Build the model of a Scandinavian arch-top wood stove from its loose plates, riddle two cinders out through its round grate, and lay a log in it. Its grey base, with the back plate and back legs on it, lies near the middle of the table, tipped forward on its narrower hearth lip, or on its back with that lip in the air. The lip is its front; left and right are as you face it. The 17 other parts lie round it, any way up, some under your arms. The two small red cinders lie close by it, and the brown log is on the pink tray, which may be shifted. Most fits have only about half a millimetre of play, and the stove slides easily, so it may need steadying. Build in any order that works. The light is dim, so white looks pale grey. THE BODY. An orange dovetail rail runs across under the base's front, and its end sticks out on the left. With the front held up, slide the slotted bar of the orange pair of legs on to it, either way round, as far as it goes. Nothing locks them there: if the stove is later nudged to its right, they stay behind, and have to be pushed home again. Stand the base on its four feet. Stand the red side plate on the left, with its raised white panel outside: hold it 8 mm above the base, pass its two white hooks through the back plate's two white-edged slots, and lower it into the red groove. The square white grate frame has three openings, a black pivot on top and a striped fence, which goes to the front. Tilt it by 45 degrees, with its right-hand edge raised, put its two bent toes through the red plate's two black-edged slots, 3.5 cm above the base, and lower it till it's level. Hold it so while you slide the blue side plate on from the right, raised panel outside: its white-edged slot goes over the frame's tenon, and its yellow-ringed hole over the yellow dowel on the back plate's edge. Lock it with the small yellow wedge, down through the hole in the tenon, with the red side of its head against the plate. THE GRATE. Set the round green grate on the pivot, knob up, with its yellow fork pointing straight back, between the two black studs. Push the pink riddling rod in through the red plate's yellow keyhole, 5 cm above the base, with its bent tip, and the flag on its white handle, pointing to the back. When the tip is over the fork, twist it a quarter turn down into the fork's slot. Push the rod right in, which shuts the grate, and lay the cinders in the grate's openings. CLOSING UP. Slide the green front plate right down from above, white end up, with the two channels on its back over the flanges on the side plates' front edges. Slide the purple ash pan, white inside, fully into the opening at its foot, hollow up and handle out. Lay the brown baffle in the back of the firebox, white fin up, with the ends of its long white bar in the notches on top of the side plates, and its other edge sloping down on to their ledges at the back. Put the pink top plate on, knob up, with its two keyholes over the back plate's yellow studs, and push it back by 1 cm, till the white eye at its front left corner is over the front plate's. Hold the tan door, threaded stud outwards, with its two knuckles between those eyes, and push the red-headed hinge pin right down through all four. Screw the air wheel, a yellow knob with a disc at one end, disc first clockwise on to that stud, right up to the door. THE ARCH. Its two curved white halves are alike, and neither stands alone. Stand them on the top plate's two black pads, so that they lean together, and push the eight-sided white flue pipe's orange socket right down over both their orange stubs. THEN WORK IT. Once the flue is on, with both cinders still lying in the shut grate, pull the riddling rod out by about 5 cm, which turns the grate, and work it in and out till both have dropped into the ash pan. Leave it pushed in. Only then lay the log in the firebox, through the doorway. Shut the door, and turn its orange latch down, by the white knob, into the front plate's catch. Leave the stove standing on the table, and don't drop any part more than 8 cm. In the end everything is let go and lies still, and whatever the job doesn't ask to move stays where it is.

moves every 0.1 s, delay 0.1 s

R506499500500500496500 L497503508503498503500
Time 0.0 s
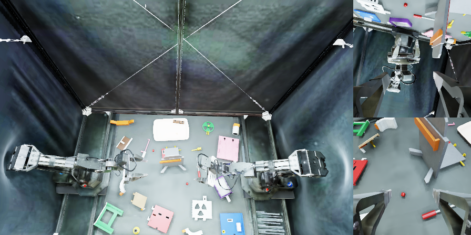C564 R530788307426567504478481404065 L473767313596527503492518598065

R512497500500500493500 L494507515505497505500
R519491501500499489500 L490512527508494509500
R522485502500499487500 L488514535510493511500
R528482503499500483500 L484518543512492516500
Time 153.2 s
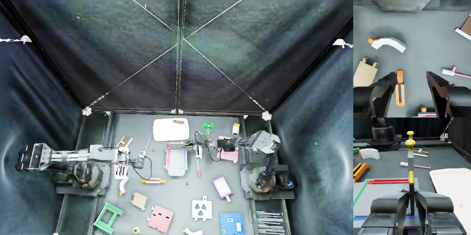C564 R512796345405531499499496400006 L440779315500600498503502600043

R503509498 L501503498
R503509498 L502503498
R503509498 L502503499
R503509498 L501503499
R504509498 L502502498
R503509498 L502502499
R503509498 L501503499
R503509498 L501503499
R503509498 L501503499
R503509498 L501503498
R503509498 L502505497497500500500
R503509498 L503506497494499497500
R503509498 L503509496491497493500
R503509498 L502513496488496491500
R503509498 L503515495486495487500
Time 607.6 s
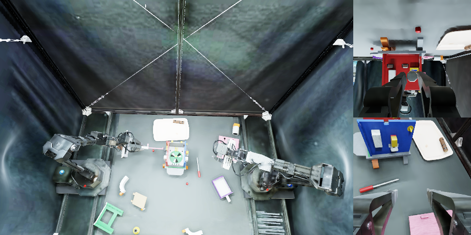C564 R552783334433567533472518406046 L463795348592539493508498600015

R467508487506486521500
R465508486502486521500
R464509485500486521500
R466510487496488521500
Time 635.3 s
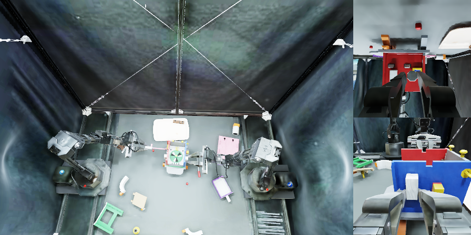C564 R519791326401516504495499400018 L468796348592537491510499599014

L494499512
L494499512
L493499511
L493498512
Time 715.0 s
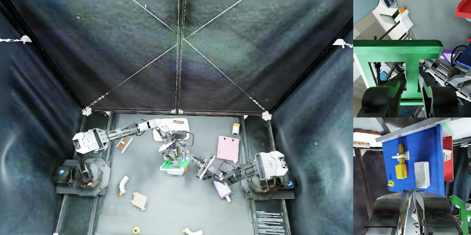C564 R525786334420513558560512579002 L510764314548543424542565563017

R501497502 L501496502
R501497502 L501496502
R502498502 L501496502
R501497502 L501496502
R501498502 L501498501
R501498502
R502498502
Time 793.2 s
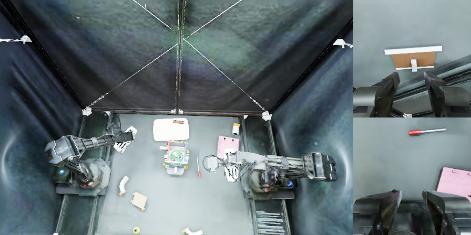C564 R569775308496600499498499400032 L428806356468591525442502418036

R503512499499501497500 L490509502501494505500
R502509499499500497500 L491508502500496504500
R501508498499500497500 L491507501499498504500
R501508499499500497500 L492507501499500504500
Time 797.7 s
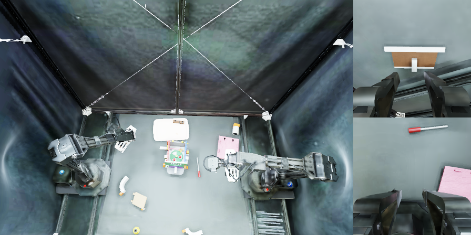C564 R570777308496600499497498400032 L427807357465590524449503414036

R501506498499499497500 L495504499
R501506499499500497500 L495504499
R500506498 L490512499499501503500
R501506499500499497500 L487518499498500504500
R500506499 L484521498498500504500
R501506499 L483520499498500504500
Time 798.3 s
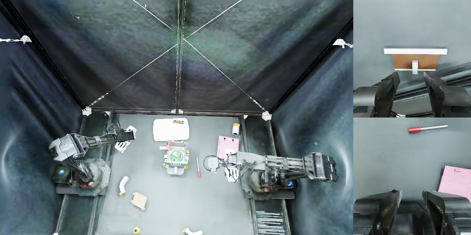C564 R570777308496600499497498400032 L426810357465591524449503414036

R501506499 L485518499498500504500
R500506499 L486513499499500504500
R500506499 L487512498499500504500
R501506498 L488512498499500504500
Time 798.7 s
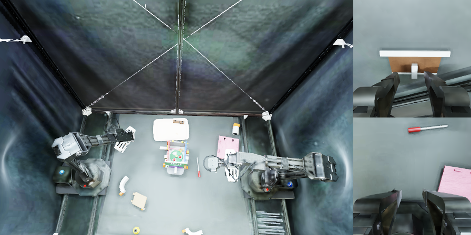C564 R570777308496600499497499400032 L424813358465590524449503414036

R500506498 L488513498498500504500
R501506498 L487511498498500504500
R501506499 L488508497498501503500
R500506499 L489507496498501503500
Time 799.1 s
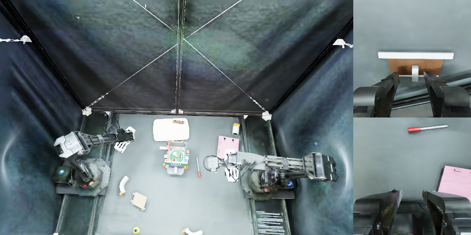C564 R570777308496600499497499400032 L424815359465590524449503414036

R500506499 L492506497499500503500
R501506499 L495503499
R501506498 L494504498499501503500
R500506499 L494504499499501503500
R500506499 L493504498499501503500
R500506499 L494504499499500503500
R501506498 L494504498
R500506498 L493504498499501503500
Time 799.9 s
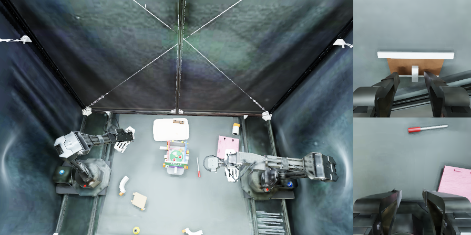C564 R570778308497600499497499400032 L423816359465590524449503414036

R500504499 L494504498499501503500
R501504499 L493504498499500503500
R501504499 L494504498
R500504499 L494504498
R500504499 L494504498
R501504499 L494504498499501503500
R501504498 L495504498
R500503499 L495503498
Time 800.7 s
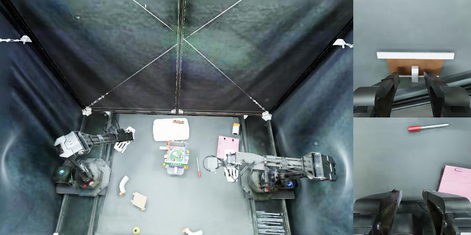C564 R570778308497600499497498400032 L423816359464590524449503414036

R500502499 L495503498
R501502499 L495503498
R501502499 L495503498
R500502499 L495503498
R500502498 L495502498
R500502499 L496501498
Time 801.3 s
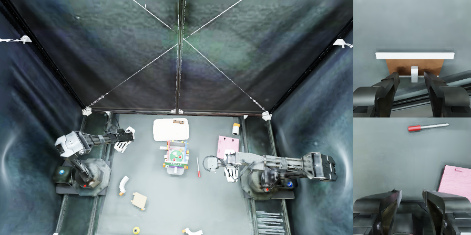C564 R570778308497600499497498400032 L423816359463590524448502414036

R501502499 L497501499
R500502499 L497501499
R500502499 L497501498
R500502499 L497501498
R501502499 L497501498
R500502499 L498501498
R500502499 L498501498
hold
R500502499 L498501499
R501502499 L498501499
R501502499
L498501499
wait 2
L500501499500500500464
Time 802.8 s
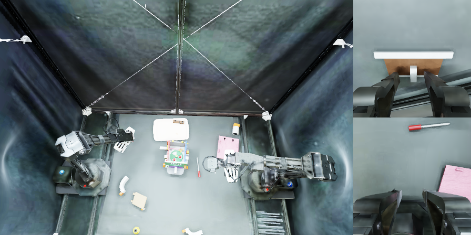C564 R570779308498600498498498400032 L422817359463590524448501414036

L500500500500500500464
L500500500500500500478
L500500500500500500491
L500500500500500500491
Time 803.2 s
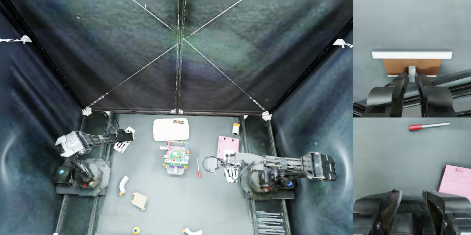C564 R570779307498600498498498400032 L422817359463590524448501414009

L500500500500500500491
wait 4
L500493500
L500486500
L500470500
L502457501
L504439503
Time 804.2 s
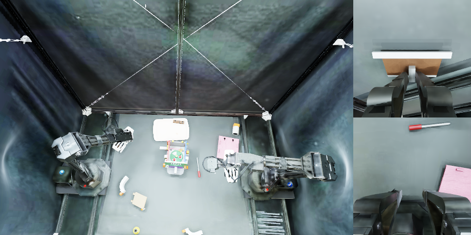C564 R570779307498600498498498400032 L420809358461589523448499415009

L505427503501499498491
L505421502501499498491
L506420501501499497491
L515429499501500497491
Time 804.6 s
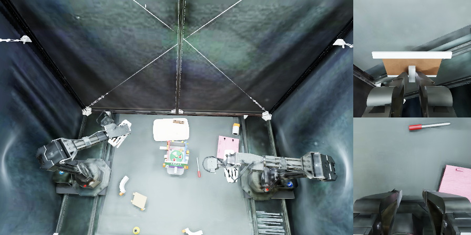C564 R570779307498600498498498400032 L421785358461589522448499414009

L524438498501502497491
L538455494498512497491
L548467491496521496491
L560480489495525495491
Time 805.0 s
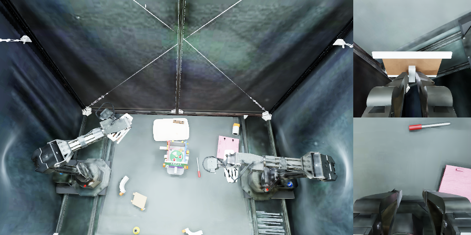C564 R570779307498600498498498400032 L428769357464590523442498418010

L567489487495526495491
L572493486494526494491
L573494485494526494491
L574495486494526494491
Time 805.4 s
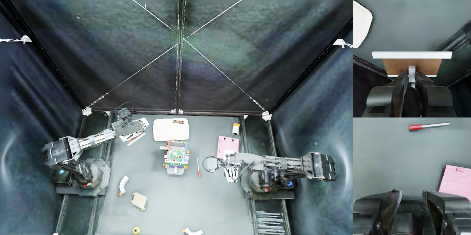C564 R570779307498600498498498400032 L452767352476594525418494444010

L574495485494526494491
L574494485494526493491
L574493484494526493491
L573492483494526493491
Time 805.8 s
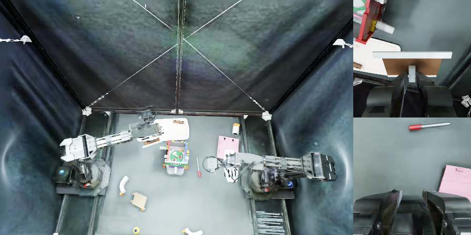C564 R570779307498600498498498400032 L476767348488597522404494473010

L572492483495526493491
L558493486495522493491
L545493489496518493491
L536494491497513494491
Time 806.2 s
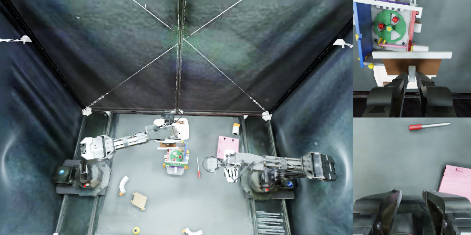C564 R570779307498600498498498400032 L495769344497598517400497501010

L534495491498510495491
L527498492499507496491
L519500493500504496491
L512497495500502496491
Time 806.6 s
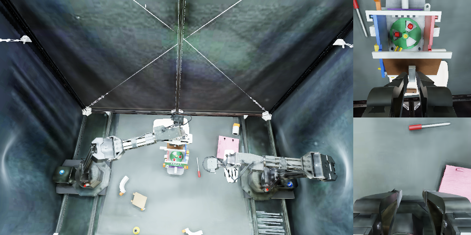C564 R570779307498600498498498400032 L503772343499599515400498508010

L509491496501501495491
L506488497501501495491
L506487497501501495491
L505488497501501496491
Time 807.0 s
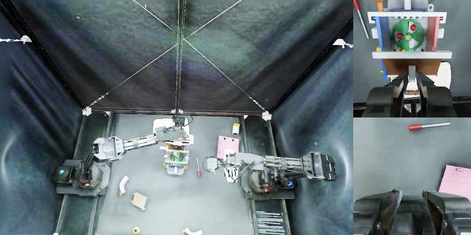C564 R570779307498600498498498400032 L504773343500599515400498509010

L505488497501501496491
L504487497501501496491
L504488497501501496491
L505487497501501496491
L504488497501501496491
L504487497501501496491
L504488496501501497491
L504487496501501496491
L506484496501501495491
L507481496501501494491
L506480495501501494491
L506481495501501495491
L506481495501501495491
L506482497501501495491
L506484497501501495491
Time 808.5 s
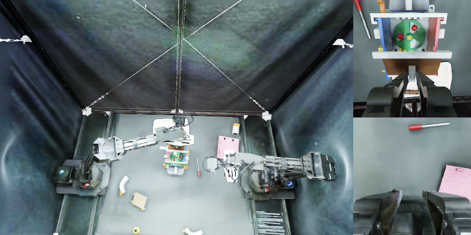C564 R570779307498600498498498400032 L504772342500599515400499509010

L505485497501501495491
L505485497501501495491
L505485497501501495491
L505485497501501495491
L505485497501501495491
L504485497501501496491
L504485497501501496491
L505484497501501495491
L505484497501501495491
L505485497501501495491
L504485497501501495491
L504485497501501495491
L504485497501501496491
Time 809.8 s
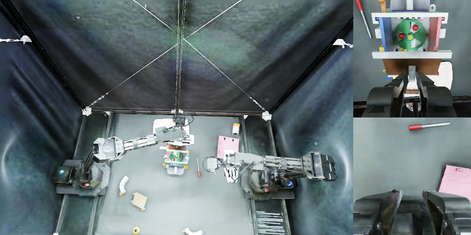C564 R570779307498600498498498400032 L505772342501599515400500509010

L504485496501501496491
L504485496501501496491
L504485497501501495491
L504485497501501495491
L504485497501501496491
L503485497501501496491
L504485497501501496491
L504485497501501496491
L504485497501501496491
L505485497501501495491
L505484497501501495491
L504485497501501495491
L504484497501501495491
L504485497501501495491
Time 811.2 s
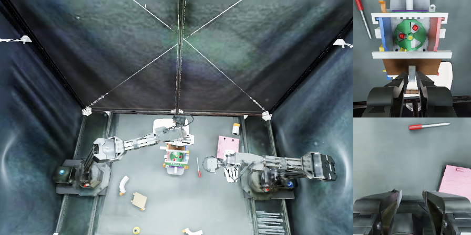C564 R570779307498600498498498400032 L505772342501599515400500509010

L504485497501501496491
L503485497501501496491
L504482497501501495491
L505478497501501494491
L505478497501501494491
L505479497501501494491
L505480497501501494491
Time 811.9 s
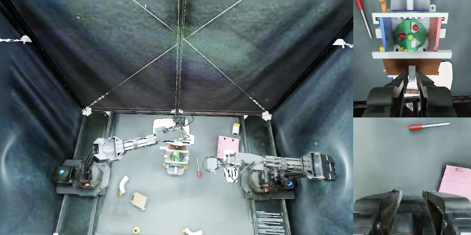C564 R570779307498600498498498400032 L505772342501599515400500509010

L505480497501501494491
L505480497501501494491
L504480497501501494491
L505480497501501494491
L504481497501501495491
L504480497501501494491
L505480497501501494491
L505481497501501494491
L504480496501501494491
L504480497501501494491
L504481497501501495491
L504480497501501495491
L500500500500500500491
L500500500
hold
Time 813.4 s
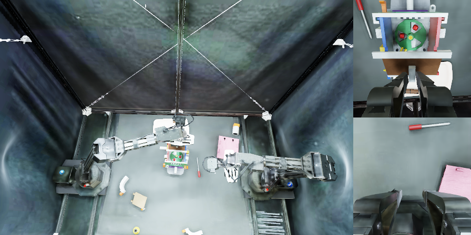C564 R570779307498600498498498400032 L504773342500599515400498509010

L501493500
L502492500
L505481498501501494491
L507470497502501491491
L507471497502501491491
L505472499502500492491
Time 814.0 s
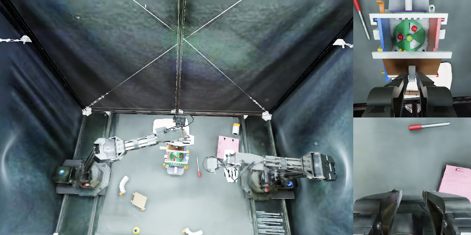C564 R570779307498600498498498400032 L504773342500599515400499509010

L505476498502501493491
L505477498502500494491
L505477498502500494491
L505478498501501494491
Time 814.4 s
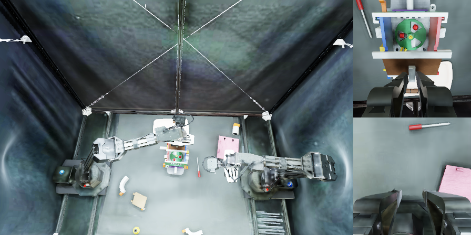C564 R570779307498600498498498400032 L505771342501599516400500509010

L505480497501501494491
L505480497501501494491
L505480498501501494491
L504480497501501494491
L504480497501501494491
L504480497501501494491
L504480497501501494491
L504480497501501494491
L504480497501501494491
L503480497501501494491
L503484498501501495491
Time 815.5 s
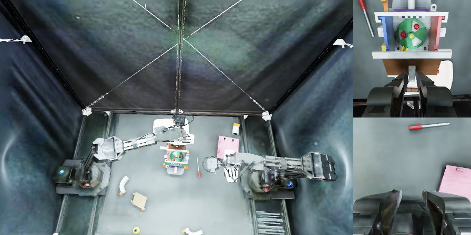C564 R570779307498600498498498400032 L505769342503599516400502509010

L503487497501500496491
L502489497501500497491
L502489497
L502488498501501497491
L502489498
L502489498501500497491
L503488498501500497491
L503488498501501497491
L503488498501501497491
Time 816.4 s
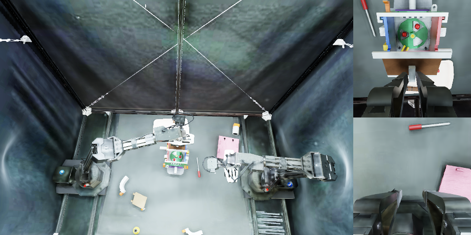C564 R570779307498600498498498400032 L505769342504599516400502509010

L503489499501500496491
L503489498501500496491
L503493501501500497491
L501497503
L501500505
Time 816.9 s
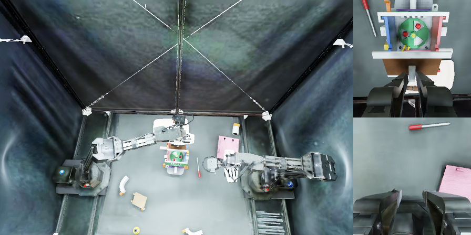C564 R570779307498600498498498400032 L506769342505599516401503510010

L500502505
L500499504
L500498505
L500498506501499497491
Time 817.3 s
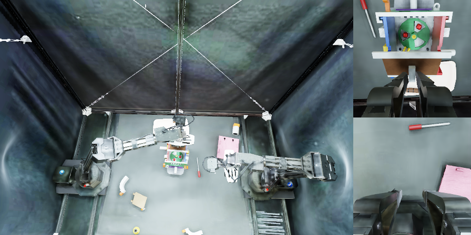C564 R570779307498600498498498400032 L506772342505599516401503510010

L499498506
L499495506
L499492504
L500490502
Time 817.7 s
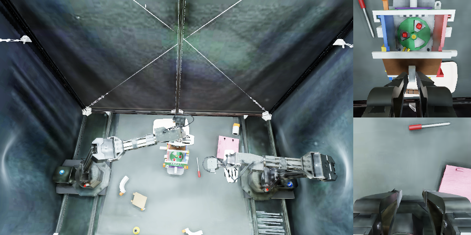C564 R570779307498600498498498400032 L506774343505599516401503510010

L501490500
L501490500
L501490501
L501490501
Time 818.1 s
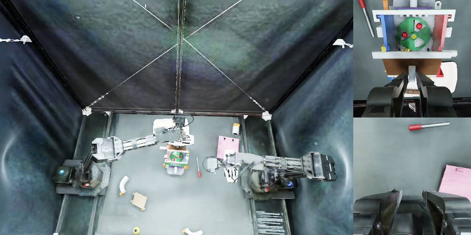C564 R570779307498600498498498400032 L506774343505599516401503510010

L501490501
L501490501
L501491502
L501491501
L501491501
L501492500
L501492500
L501492501
L501491501
L501491501
L501491501
L501491501
L500494502500500499491
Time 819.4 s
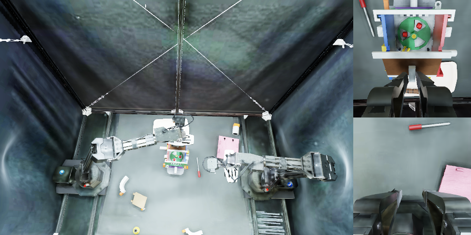C564 R570779307498600498498498400032 L506774343505598517401504509010

L500499502
L500502501500500501491
hold
hold
hold
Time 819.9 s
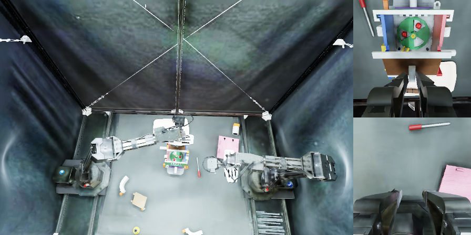C564 R570779307498600498498498400032 L505773343505598517400503509010

L501501501
hold
L502501501
L502501501
L502501501
L501502501
L501502500
L501502500
L501502500
L501502500
L501502500
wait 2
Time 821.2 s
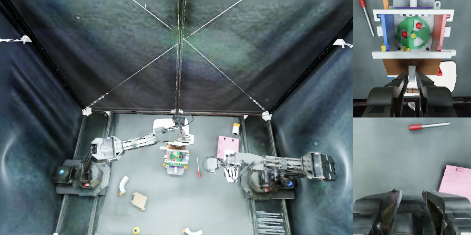C564 R570779307498600498498498400032 L506774343505599517400503509009

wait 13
L499503500
L498506501499499501491
L497508500
L497508500
L497506501
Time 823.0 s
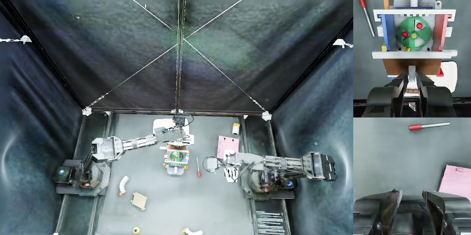C564 R570779307498600498498498400032 L506774343505598517401503510009

L497505500
L497505501
L497503501
L498502500
L498501501
L498501500
hold
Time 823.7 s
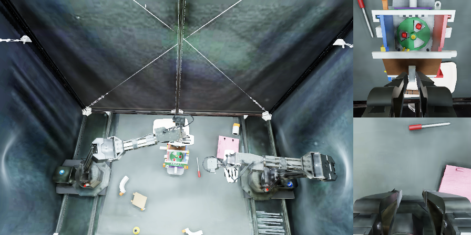C564 R570779307498600498498498400032 L506775343504599516400503509009

hold
hold
hold
hold
hold
hold
hold
hold
hold
hold
hold
L500500501
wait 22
L499502500
L498503500500501501491
L499502500
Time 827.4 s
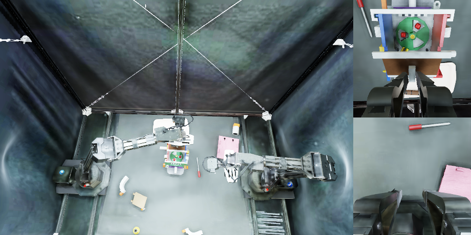C564 R570779307498600498498498400032 L505775343503599516400502509009

hold
L500500501
L500499501
hold
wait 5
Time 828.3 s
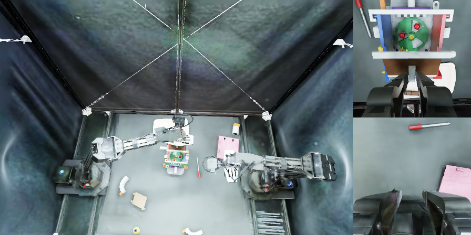C564 R570779307498600498498498400032 L505776343503599516400502509009

hold
L501502500
L501504501
L501506501
L501508501
L500510501
L498511501
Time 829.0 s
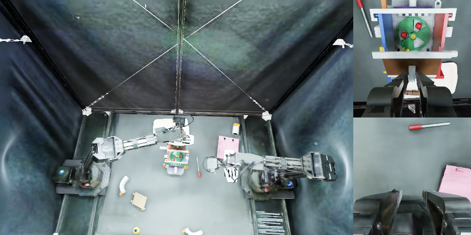C564 R570779307498600498498498400032 L506776344504599516401502510009

L498511501
L498511501
L498509501
L498508501
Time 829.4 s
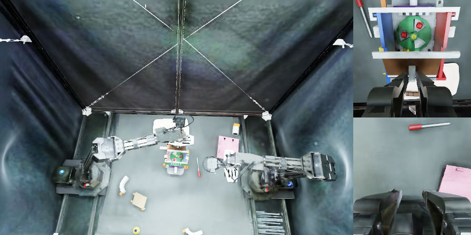C564 R570779307498600498498498400032 L506778344505599516401503510009

L497507500
L497508500
L497508500
L496507500
L496508500
L497508500
L497507500
L497507500
L496507500
L497508500
L497507500
L496508500
L496507500
L496506500
L495505500
L495504500
L494502500
L494504501
L494505501
L494507501
L494507501
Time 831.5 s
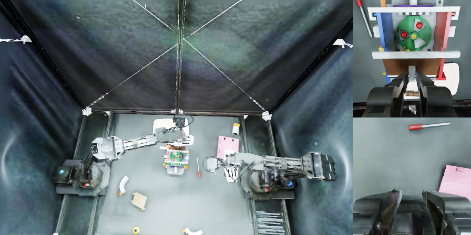C564 R570779307498600498498498400032 L506778344505599516401503510009

L495507500
L497508500
L497508500
L498510500
